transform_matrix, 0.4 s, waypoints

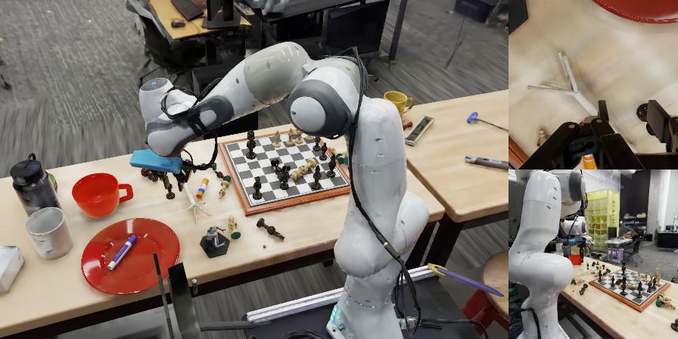R 466 389 101, -1 -2 -100, 55 83 -2, 43. Camera -514 458 965, 73 -24 -64, -31 -95 0
matrix: -0.833 0.553 -0.005 0.466 0.553 0.833 -0.023 0.389 -0.008 -0.022 -1.000 0.101; gripper: 0.043

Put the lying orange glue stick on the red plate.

matrix: -0.874 0.486 0.003 0.539 0.486 0.874 -0.001 0.293 -0.003 0.001 -1.000 0.083
